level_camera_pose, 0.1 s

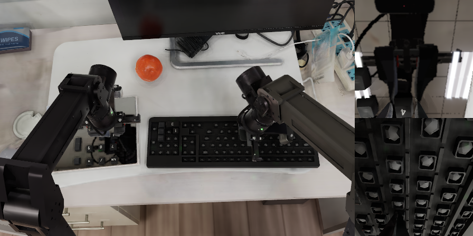R 97 843 312, -24 97 0, -2 0 -100, 0. L -238 844 328, 0 100 -2, 100 0 5, 24. Camera 867, -7 91 40, 100 8 0
R524711328476597500498500400000 L440711332500600498600500505024

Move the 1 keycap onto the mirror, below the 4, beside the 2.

R523713327475597499499498400000 L440710332499600497600501505023
